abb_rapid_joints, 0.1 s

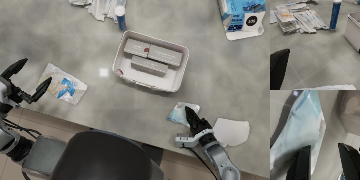R joints 18 -50 -4 -14 -59 -36 8, 188 -178 28, 59 55 -60, 45 39 80, 30. L joints 11 18 79 -41 -23 51 -82, 158 288 172, 91 -32 -25, -32 -95 3, 82. Camera 157 4 695, 7 2 -100, 31 -95 0
T_ROB_R: MoveAbsJ [18.5,-50.1,-3.8,-14.0,-58.8,-36.4,7.6], vmax, fine, tool0;
T_ROB_R: g_MoveTo 30.3;
T_ROB_L: MoveAbsJ [10.7,18.3,78.6,-41.2,-22.6,50.8,-81.6], vmax, fine, tool0;
T_ROB_L: g_MoveTo 81.8;

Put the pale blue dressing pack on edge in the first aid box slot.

T_ROB_R: MoveAbsJ [24.0,-49.7,-4.8,-16.9,-61.4,-35.6,6.5], vmax, fine, tool0;
